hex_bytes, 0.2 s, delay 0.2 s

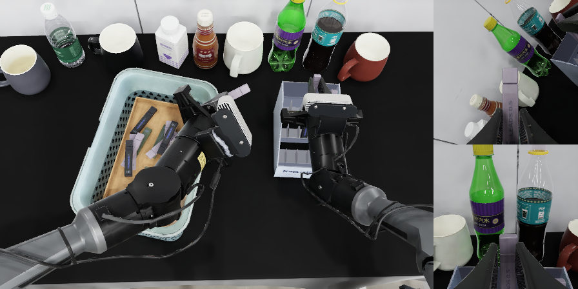R 198 679 425, 1 12 99, 100 1 -1, 13. L 19 595 339, 40 36 84, 49 69 -53, 13. Camera 856, 1 91 41, 100 -1 0

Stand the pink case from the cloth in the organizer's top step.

73580580E800800800EBD800800800800800800ED4
